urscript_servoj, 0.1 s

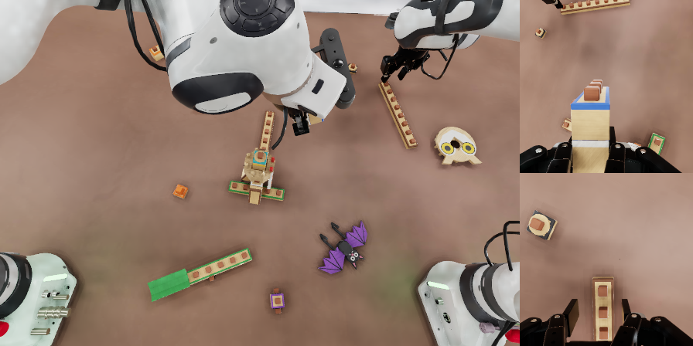R joints 19 34 -14 -105 12 138 -13, 642 -445 63, 0 0 -100, 23 -97 1, 53. L joints -34 17 -31 -107 25 142 -1, 352 -95 276, 27 -29 -92, -95 -22 -21, 32. Camera 5 1 790, 37 -2 -93, 2 -100 3
servoj([0.3379, 0.5956, -0.2411, -1.8391, 0.2037, 2.4100, -0.2291]) # right
rq_move(107) # right
servoj([-0.5953, 0.3026, -0.5489, -1.8699, 0.4415, 2.4856, -0.0192]) # left
rq_move(165) # left

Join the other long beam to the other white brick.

servoj([0.3356, 0.5960, -0.2413, -1.8434, 0.2072, 2.4138, -0.2318]) # right
rq_move(105) # right
rq_move(254) # left
